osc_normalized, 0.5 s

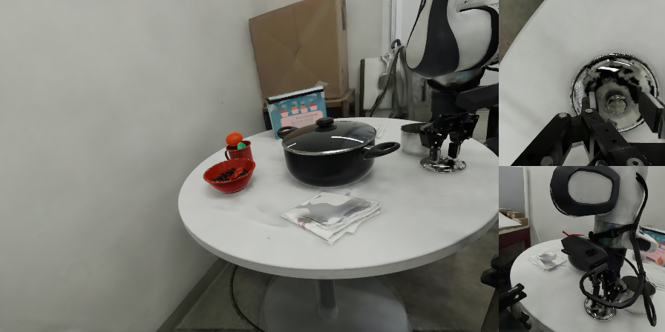R 379 -211 27, 0 0 -100, 47 88 0, 42. Camera 184 462 345, 79 -47 -40, -58 -79 -21

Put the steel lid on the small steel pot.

[0.000, 0.001, -0.002, 0.000, 0.000, 0.000, 0.11]
